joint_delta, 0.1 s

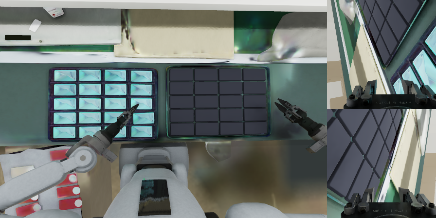R joints -59 -1 -37 60 -51 41 66, 338 -582 124, 68 60 -43, 32 29 90, 44. L joints 80 -15 20 -134 49 22 0, 319 78 134, 64 -62 -46, -33 32 -89, 45. Camera 291 0 950, 3 -5 -100, -1 -100 5

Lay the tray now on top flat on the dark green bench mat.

R497478496535493488504505 L534575492482447516428505
